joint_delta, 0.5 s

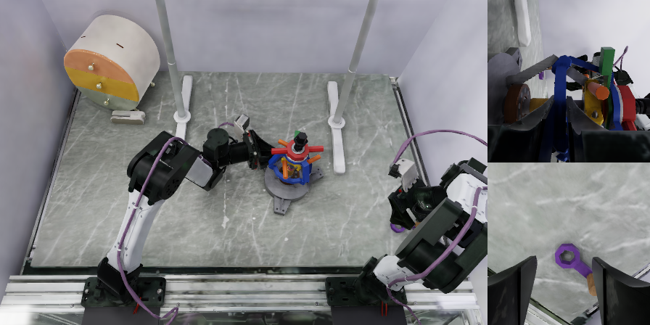R joints -43 80 50 -59 -29 -86, 196 -416 75, 35 35 -87, 69 -73 -1, 63. L joints -33 133 63 70 41 -89, 355 -96 99, 26 -96 0, 1 0 100, 12. Camera -175 42 954, 51 -4 -86, -1 -100 4

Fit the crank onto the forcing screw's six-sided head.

R481532478551457454501 L500500500500501501488
